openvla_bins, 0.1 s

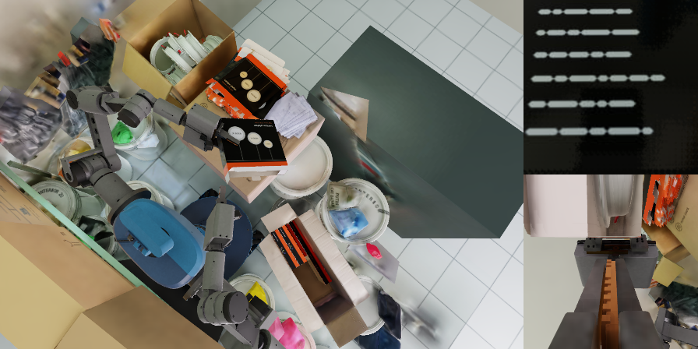R -107 44 769, 3 -87 50, -35 46 82, 0. L -87 -86 858, 88 47 9, -35 49 80, 41. Camera 1113, 1 -22 -98

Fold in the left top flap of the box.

128 119 133 128 128 128 0 128 128 128 128 128 128 104
